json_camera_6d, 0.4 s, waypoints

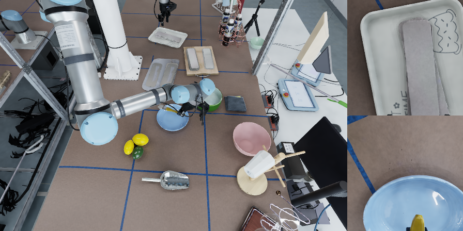R 37 -18 1125, -39 38 84, -40 75 -52, 17. L -75 -786 1612, 0 57 82, -56 68 -47, 68. Camera 1007, 0 -56 -83
{"right": {"position": [0.037, -0.018, 1.125], "rotation": [0.830, 0.541, 0.138, -0.403, 0.752, -0.521], "gripper": 0.017}, "left": {"position": [-0.075, -0.786, 1.612], "rotation": [0.828, 0.461, -0.320, -0.561, 0.680, -0.471], "gripper": 0.068}}

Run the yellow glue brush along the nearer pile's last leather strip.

{"right": {"position": [-0.017, -0.153, 1.174], "rotation": [0.944, 0.121, 0.308, 0.078, 0.823, -0.562], "gripper": 0.006}, "left": {"position": [-0.075, -0.787, 1.612], "rotation": [0.828, 0.462, -0.318, -0.561, 0.680, -0.472], "gripper": 0.068}}
